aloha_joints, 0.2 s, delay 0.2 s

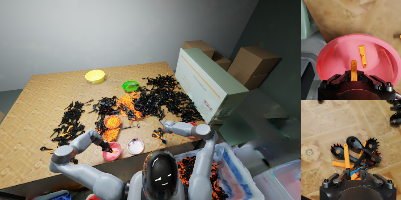R joints 42 70 -106 80 119 -34 9, 584 -69 86, 24 16 -96, 65 -76 4, 24. L joints -44 -18 113 -77 142 18 -61, 363 409 66, -9 -48 -87, 100 -5 -8, 13. Camera -109 45 1310, 70 2 -71, 7 -100 3
[-0.766, -0.317, 1.965, -1.347, 2.483, 0.313, -1.065, 0.13, 0.729, 1.226, -1.844, 1.388, 2.070, -0.592, 0.151, 0.23]

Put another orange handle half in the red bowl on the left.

[-0.706, -0.349, 1.971, -1.309, 2.470, 0.342, -1.025, 0.00, 0.768, 1.285, -1.918, 1.386, 2.071, -0.543, 0.082, 0.23]
